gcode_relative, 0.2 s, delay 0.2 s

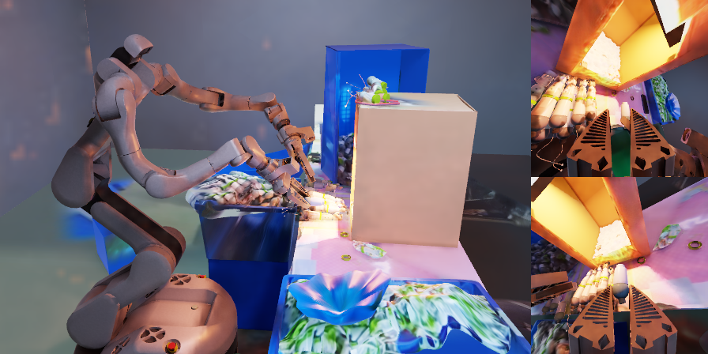R 614 47 116, 65 31 -69, -2 -91 -42, 36. L 628 148 181, 47 -64 -60, -5 -70 71, 46. Camera 637 -1707 850, -10 93 -34, 99 10 0

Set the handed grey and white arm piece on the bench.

T1 G91 G1 X-1.2 Y-15.6 Z-10.0 A-7.6 B0.8 C0.2 S31.4
T2 G91 G1 X-6.2 Y16.0 Z-2.1 A3.0 B0.2 C1.2 S47.7
